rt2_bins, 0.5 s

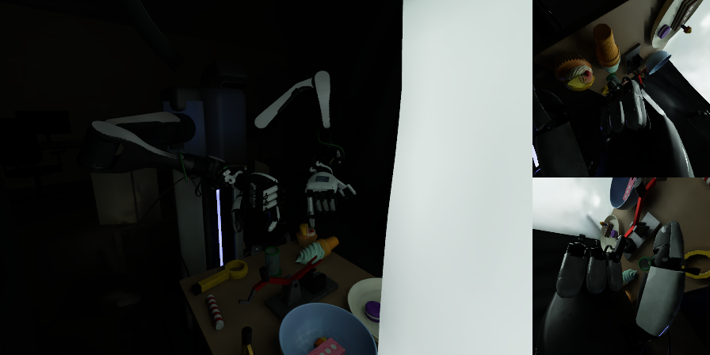R 355 -71 155, 45 -24 -86, -63 -77 -11, 54, tips 48 112 64, 49 33 71, 27 74 -2, 39 71 -18, 48 69 -36. L 297 175 89, -23 -46 -86, 72 -67 16, 77, tips 29 -132 64, 35 -24 75, 25 -74 9, 40 -72 -4, 57 -69 -15. Camera 821 -345 411, -81 53 -25, 55 84 0

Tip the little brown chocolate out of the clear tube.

0 121 153 98 99 110 149 96 128 128 128 128 128 128 128 128 128 128 128 128 128 128 128 128 127 129 127 128 128 43 128 128 128 128 128 128 128 128 128 128 128 128 128 128 128
